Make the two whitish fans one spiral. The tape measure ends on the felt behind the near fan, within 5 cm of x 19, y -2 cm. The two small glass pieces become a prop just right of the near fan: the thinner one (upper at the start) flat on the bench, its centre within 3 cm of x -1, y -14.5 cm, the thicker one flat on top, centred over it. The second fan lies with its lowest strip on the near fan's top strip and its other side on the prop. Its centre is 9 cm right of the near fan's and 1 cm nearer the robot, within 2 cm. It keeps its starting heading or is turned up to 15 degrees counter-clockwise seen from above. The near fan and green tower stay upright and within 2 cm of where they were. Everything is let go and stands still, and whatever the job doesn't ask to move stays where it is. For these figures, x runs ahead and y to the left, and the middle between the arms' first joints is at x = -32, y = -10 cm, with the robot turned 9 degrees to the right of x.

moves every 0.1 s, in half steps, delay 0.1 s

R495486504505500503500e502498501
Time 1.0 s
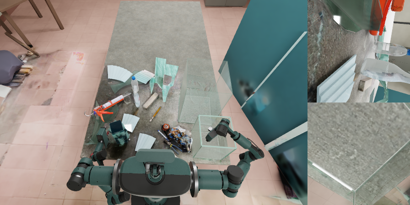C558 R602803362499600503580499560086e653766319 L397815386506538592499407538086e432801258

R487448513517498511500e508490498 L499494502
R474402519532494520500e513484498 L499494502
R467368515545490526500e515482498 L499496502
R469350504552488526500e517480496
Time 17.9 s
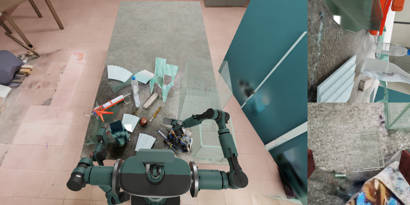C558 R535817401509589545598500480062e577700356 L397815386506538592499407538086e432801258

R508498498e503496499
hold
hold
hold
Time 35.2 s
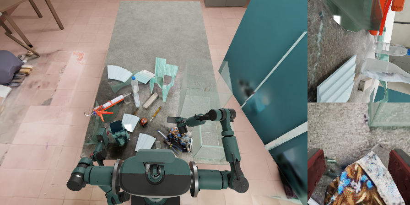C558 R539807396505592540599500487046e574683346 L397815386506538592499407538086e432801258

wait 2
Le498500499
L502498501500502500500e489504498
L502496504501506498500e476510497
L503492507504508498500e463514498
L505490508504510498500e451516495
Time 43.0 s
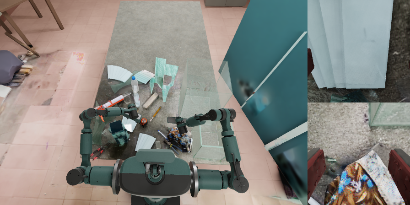C558 R538807396505592540599500487046e574683346 L446820405489599511592514462071e399714363

L498524499500500500508
L499528497
L498528496
L498528496
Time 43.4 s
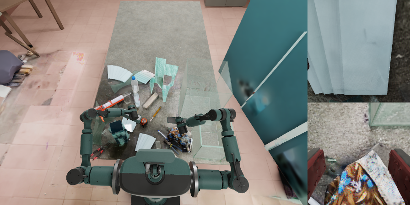C558 R538807396505592540599500487046e574683346 L446825405489599511591514462078e400716364

L499528497
L499528497
L498528496
L499526497
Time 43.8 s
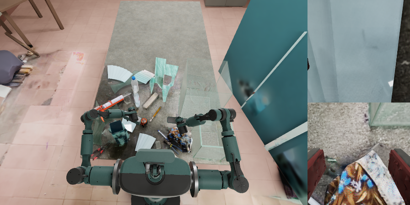C558 R538807396505592540599500487046e574683346 L445831404489599511591514462078e400719364

L500528500
L500522500
L501516498
L500512500
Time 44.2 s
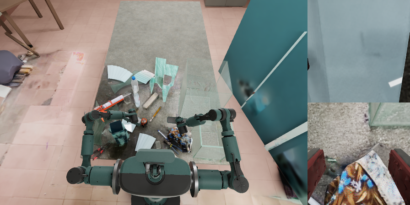C558 R538807396505592540599500487046e574683346 L445835404489599511591514462078e401722365

L500510500
L500504500
L501502498500500500460
L501502498500500500460
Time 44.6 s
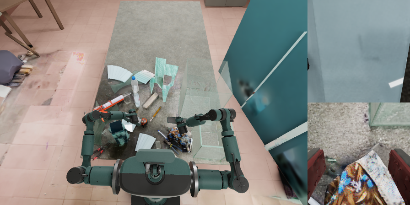C558 R538807396505592540599500487046e574683346 L445836405489599512592515463064e402723365

L503502499499500497460
L500500500498500499460
L500502500500500500460
L501502498500500500460
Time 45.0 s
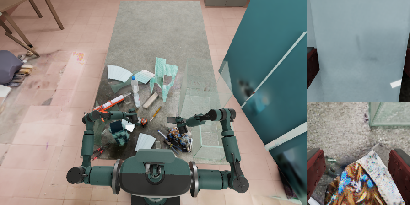C558 R538807396505592540599500487046e574683346 L445836405489599511592514463061e401723365

R502494501 L500490500
R506488501 L500480500
R507486500 L500476500
R509482501 L500472500
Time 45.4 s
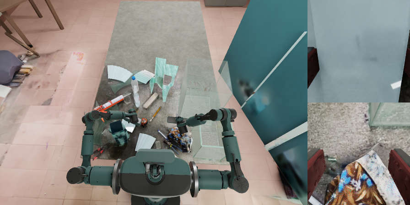C558 R539805396505592540599500488046e576682346 L445834403489599510592514463061e401721365

R509482501 L500472500
R508482503 L500472500
R509482501 L499472502
R511480502 L507474504
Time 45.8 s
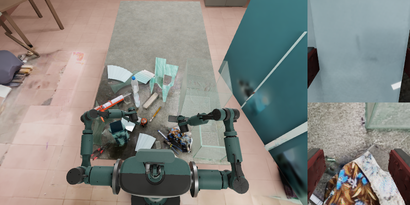C558 R540802396505592540599500488046e578679345 L445828403489599510592514463061e400718364

R512478503 L514476504
R511480502 L515478502
R509482501 L518484502
R508484503 L518490502
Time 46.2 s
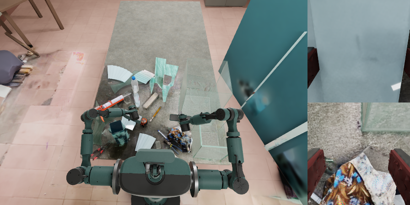C558 R543797397505592540599500488046e582676343 L448823404489599510592514463061e401716364

R508486503 L517492503
R507486500 L515492502
R506488501 L513494501
R506490501 L513494501
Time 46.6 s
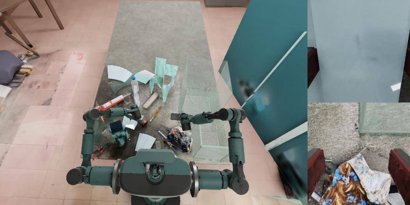C558 R544794397505592540599500488046e584675342 L452822404489599510592514463061e404716364

R504492500 L511494502
R503492499 L509496501
R503494499 L509498501
R503494502 L511498502
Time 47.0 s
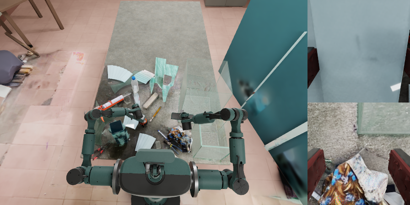C558 R545793397505592540599500488046e585674342 L454821405489599510592514463061e406716363

R503494502 L508498503
R503496499 L506498501
R503496499 L507500500
R502496501 L506500501
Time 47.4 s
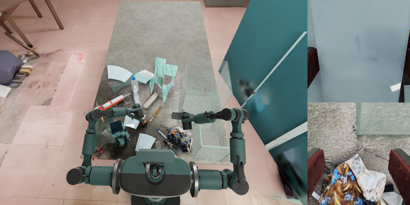C558 R546792397505592540599500488046e586673341 L456820405489599510592514463061e407716363

R502496501 L506498501
L504498500
R503498499 L504500500
R502496501 L504500500
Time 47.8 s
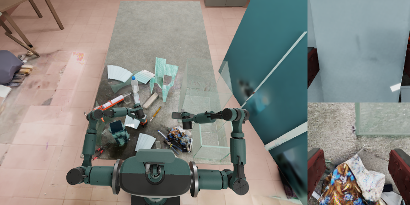C558 R546791397505592540599500488046e587673341 L457820405489599510592514463061e409716363

R502496501 L504498500
L504498500
R502498501 L504500500
R503496499 L504498500
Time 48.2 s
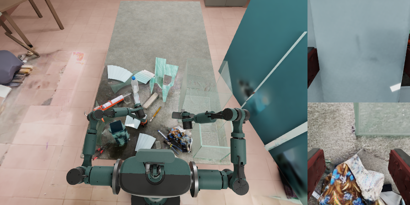C558 R546790397505592540599500488046e587673341 L458820405489599510592514463061e409717363

R501496498 L504498500
R500498500 L504500500
R502498501 L504500500
hold
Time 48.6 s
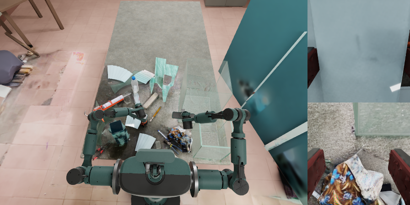C558 R547790397505592540599500488046e588672341 L459820405489599510592514463061e410717363

hold
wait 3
L509498496e508498498
L534498479503498502490e529498495
L566498459504494505490e560500488
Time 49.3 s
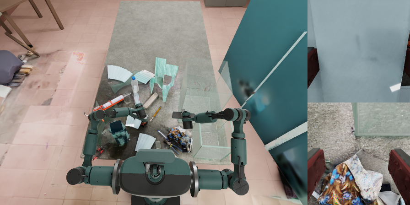C558 R547790397505592540599500488046e588672341 L462820404489599511592515464061e415717362

L590498438506490506490e584502479
L607502416507490507490e600502468
L613504398509490508490e609504457
L606506387512490507490e608508447
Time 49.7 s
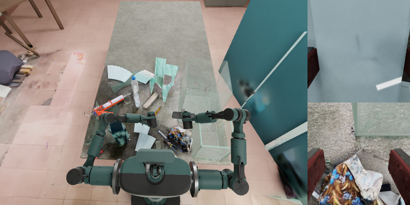C558 R547790397505592540599500488046e588672341 L483820386482597515594521474061e433717356

L592510383512490507490e600510442
L579512384510492506490e590512438
L562510397510492504490e573512444
L544508419510494504490e555510454
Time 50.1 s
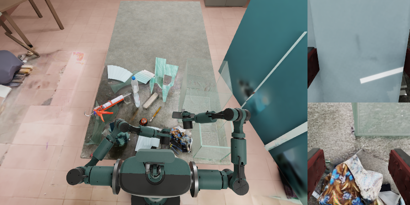C558 R547790397505592540599500488046e588672341 L499822365477595521595526482061e450719346

L523506451506498501490e532506471
L509504482e511502490
hold
hold
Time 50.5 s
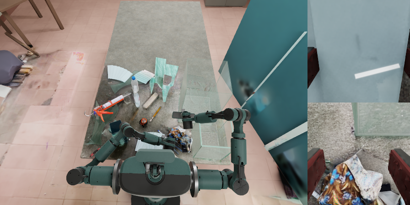C558 R547790397505592540599500488046e588672341 L504823356476594524595528485061e457720340

hold
hold
L500506500
L500512500
L500512500
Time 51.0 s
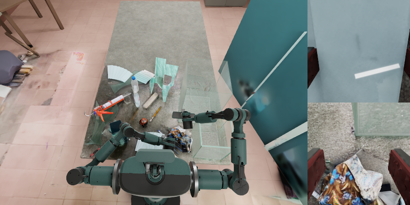C558 R547790397505592540599500488046e588672341 L504824356476594524595528486061e457721340

L502510501
L503510499
L501510498
L500508500
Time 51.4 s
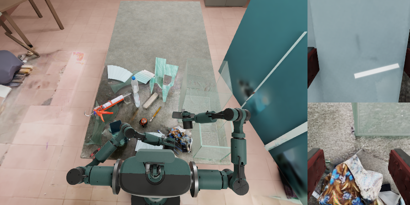C558 R547790397505592540599500488046e588672341 L504826356476594524595528486061e457722340

L500506500
L500508500
L502508501
L502506501
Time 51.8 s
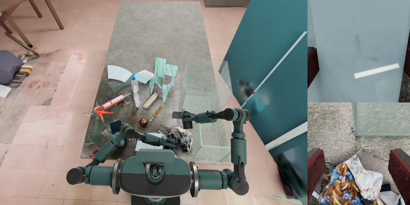C558 R547790397505592540599500488046e588672341 L504827357476594524595528486061e458723340

L500504500
L500506500
L500506500
L500506500
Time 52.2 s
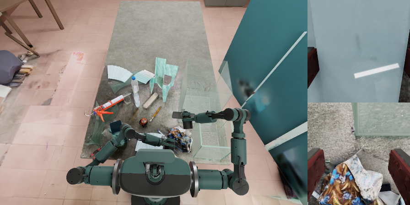C558 R547790397505592540599500488046e588672341 L504828357476594524595528486061e458724340

L500508500
L501508498
L500506500
hold
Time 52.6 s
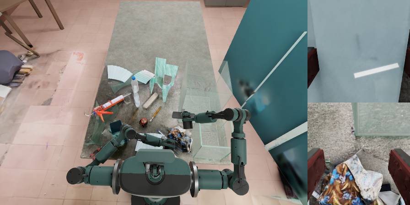C558 R547790397505592540599500488046e588672341 L504830357476594524595528486061e458725339

hold
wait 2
L502504497
L503508495
L500510496
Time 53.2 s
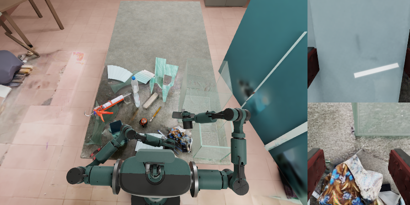C558 R547790397505592540599500488046e588672341 L504831356476594524595528486061e459726339

L500508500
L500504500500500500514
L500502500500500500513
L500502500500500500509
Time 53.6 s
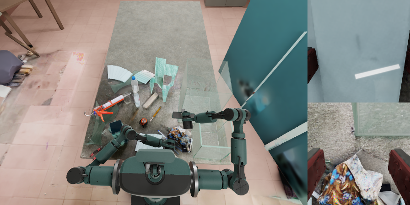C558 R547790397505592540599500488046e588672341 L505832356476594524595528485075e459726339

hold
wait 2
L504488498
L507476497
L505482496
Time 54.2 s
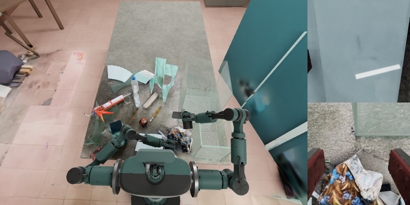C558 R547790397505592540599500488046e588672341 L505829356476594524595528486075e459725339

L501482498500500500505
L500474500500500500505
L501472503
L501472503
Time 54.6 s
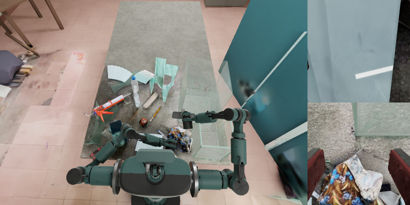C558 R547790397505592540599500488046e588672341 L506825356476594524595528485079e459723339

L500476500
L500476500500500500507
L500474500500500500507
L499474502
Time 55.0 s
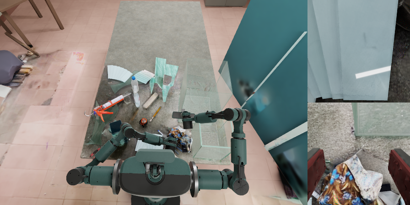C558 R547790397505592540599500488046e588672341 L506819356476594524595528486085e457719339

L499472502
L500476500
L500488500
hold
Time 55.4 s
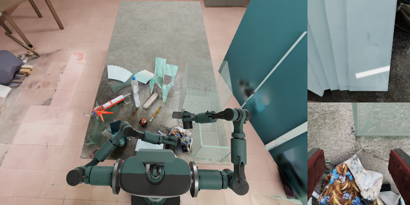C558 R547790397505592540599500488046e588672341 L506815356476594524595528486085e456717340

hold
hold
L490502524502490497500e492498509
L462508587509466489500e468490529
L423512657517440480500e438482551
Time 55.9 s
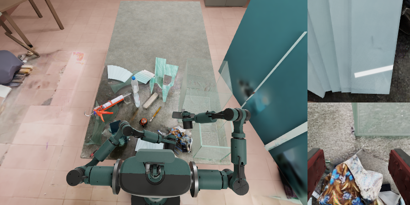C558 R547790397505592540599500488046e588672341 L502816363477594524597525497085e452715344

L385512692523424474500e414476562
L360510686523420474500e406476560
L365508652518432478500e416482544
L407504593511456486500e444488526
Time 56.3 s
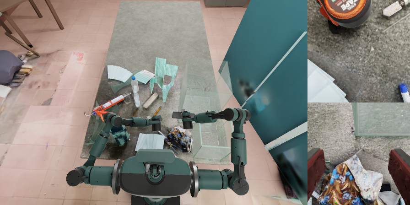C558 R547790397505592540599500488046e588672341 L475818403479594528585503553085e437711353

L463500533503484495500e478496510
L492500505
hold
hold
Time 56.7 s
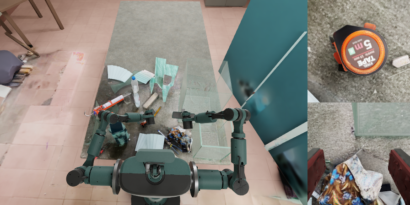C558 R547790397505592540599500488046e588672341 L470818407480594528581500559085e432711356

hold
L502512501
L499524502
L499528502
L499528502
L500528500
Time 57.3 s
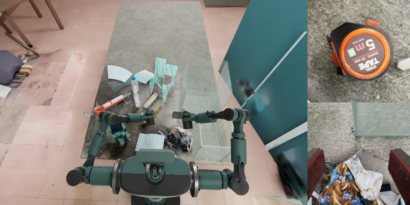C558 R547790397505592540599500488046e588672341 L470823407480594527581501559085e433714356

L500524500
L500524500
L500526500
L500528500
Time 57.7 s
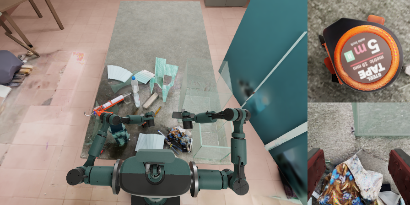C558 R547790397505592540599500488046e588672341 L470829407480594527581501559085e434718357

L500528500
L499522497
L499510497500500500460
L500502500500500500460
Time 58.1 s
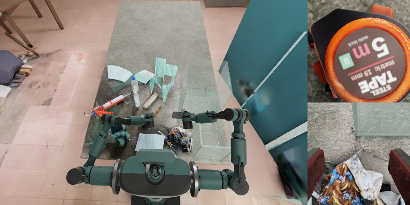C558 R547790397505592540599500488046e588672341 L470833407480594527581501559078e435721357

L500500500500500500460
L500500500500500500460
L500500500500500500460
L500500500500500500460
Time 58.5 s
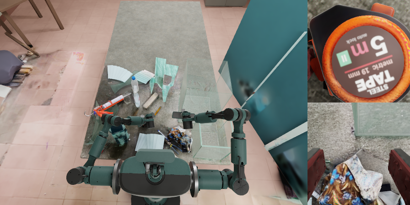C558 R547790397505592540599500488046e588672341 L470833407480594527581500559067e435721357

L493498500
L485496498
L478496498
L472498499
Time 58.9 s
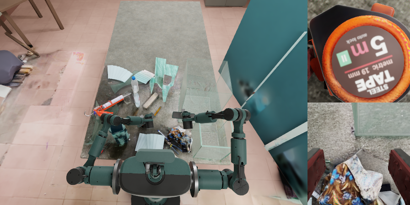C558 R547790397505592540599500488046e588672341 L468833406480594527581501558067e433719357

L472498499
L478498501
L486500500
L486502500
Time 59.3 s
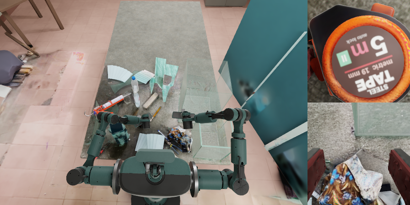C558 R547790397505592540599500488046e588672341 L463833406480594527581501559067e430716358

L493502500501500498520
L499500502501500498520
L500500500500500500514
hold
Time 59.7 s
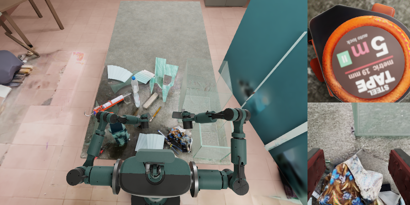C558 R547790397505592540599500488046e588672341 L462833406480594528581500559086e429715358

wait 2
L500488500
L500476500
L499470502
L500472500
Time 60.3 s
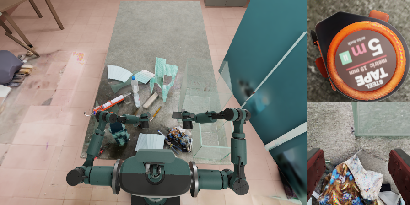C558 R547790397505592540599500488046e588672341 L462829406480594528581499559086e429713358

L500472500
L501472498
L502472497
L504472498
